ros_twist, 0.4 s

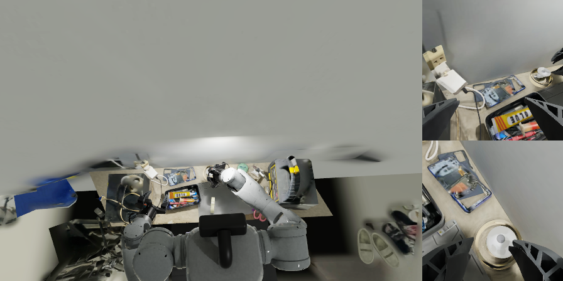R 384 14 100, 36 46 -81, 85 -51 10, 47. L 258 286 225, 78 -25 -57, -29 -96 3, 79. Camera 12 28 1473, 39 -2 -92, -6 -100 -1

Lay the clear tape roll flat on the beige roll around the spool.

right_twist: {linear: {x: -0.103, y: -0.031, z: 0.010}, angular: {x: -0.05, y: -0.23, z: 0.67}}
right_gripper: {position: 0.036}
left_twist: {linear: {x: 0.000, y: 0.000, z: 0.000}, angular: {x: 0.00, y: 0.00, z: 0.00}}
left_gripper: {position: 0.079}
